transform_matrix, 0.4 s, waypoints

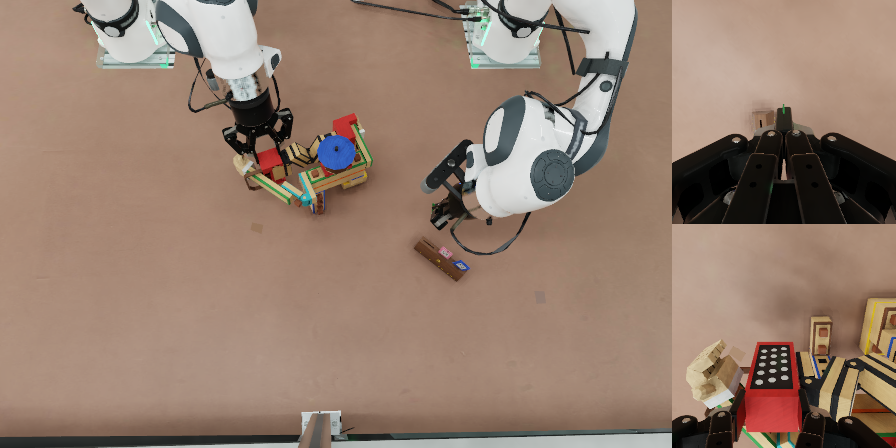R 447 -108 208, 24 10 -97, -35 94 1, 45. L 554 253 159, -22 -21 -95, -72 70 1, 1. Camera 885 16 1050, -32 2 -95, 1 100 2
right matrix: -0.905 -0.350 0.241 0.447 -0.337 0.937 0.097 -0.108 -0.260 0.007 -0.965 0.208; gripper: 0.045
left matrix: -0.664 -0.716 -0.218 0.554 -0.685 0.698 -0.206 0.253 0.300 0.012 -0.954 0.159; gripper: 0.001

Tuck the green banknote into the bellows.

right matrix: -0.905 -0.350 0.241 0.447 -0.337 0.937 0.097 -0.108 -0.260 0.007 -0.966 0.208; gripper: 0.004
left matrix: -0.683 -0.698 -0.216 0.455 -0.715 0.699 0.003 0.284 0.149 0.156 -0.976 0.240; gripper: 0.000
